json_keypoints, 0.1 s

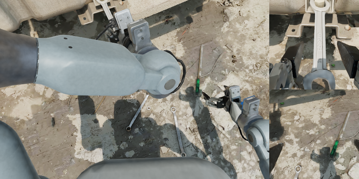R 412 -336 351, 77 21 -61, 25 -97 -2, 101. L 540 65 649, 82 38 -43, 42 -91 0, 49. Camera 101 13 1185, 36 -1 -93, -4 -100 0
{"right": {"points": [320.4, -361.4, 424.4, 397.3, -277.6, 352.6, 427.4, -395.2, 350.4]}, "left": {"points": [441.3, 19.9, 700.0, 554.3, 33.8, 648.6, 525.3, 96.9, 648.9]}}

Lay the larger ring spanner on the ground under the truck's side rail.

{"left": {"points": [440.3, 22.2, 713.8, 553.6, 33.2, 662.2, 526.2, 97.2, 662.6]}}
